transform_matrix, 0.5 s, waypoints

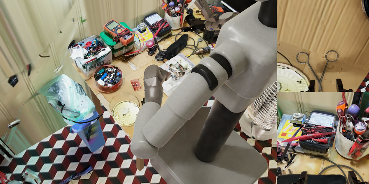R 468 -232 159, 80 12 -58, 15 -99 1, 70. L 241 220 50, 0 0 -100, -94 -35 0, 37. Camera -252 703 1239, 43 -35 -83, -63 -77 1
right matrix: 0.576 0.152 0.803 0.468 0.095 -0.988 0.118 -0.232 0.812 0.009 -0.584 0.159; gripper: 0.070
left matrix: 0.352 -0.936 -0.003 0.241 -0.936 -0.352 -0.001 0.220 -0.001 0.003 -1.000 0.050; gripper: 0.037

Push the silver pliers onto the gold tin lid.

left matrix: 0.373 -0.928 -0.005 0.247 -0.928 -0.373 -0.002 0.233 0.000 0.005 -1.000 0.049; gripper: 0.036
